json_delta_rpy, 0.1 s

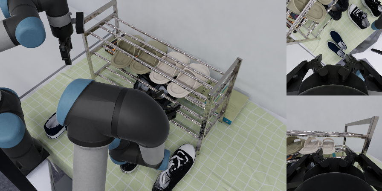R 466 -97 271, 98 -18 -8, -17 -98 7, 85. L 329 291 364, -2 0 -100, -69 -73 1, 85. Camera -90 -412 1065, 49 40 -78, 63 -78 0

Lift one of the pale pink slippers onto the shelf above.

{"right": {"position": {"x": -0.4, "y": -0.1, "z": -0.1}, "rotation": {"roll": 0.1, "pitch": 0.1, "yaw": -0.1}, "grip": 0.98}}
